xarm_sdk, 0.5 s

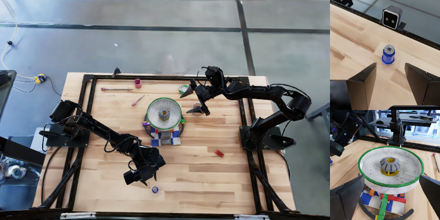R 110 -92 185, -32 89 -34, 94 34 2, 78. L -227 66 77, -62 -35 -71, -48 87 -1, 41. Camera -314 6 1024, 42 0 -91, 1 -100 1
right.set_servo_cartesian([109.6, -92.2, 184.6, 177.0, -70.2, 112.8])
right.set_gripper_position(835)
left.set_servo_cartesian([-227.5, 65.7, 77.3, -179.6, -45.0, -151.3])
left.set_gripper_position(433)

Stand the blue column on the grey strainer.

right.set_servo_cartesian([109.5, -92.3, 184.5, 177.0, -70.2, 112.7])
right.set_gripper_position(846)
left.set_servo_cartesian([-248.9, 54.2, 54.1, -179.5, -45.0, -151.1])
left.set_gripper_position(424)
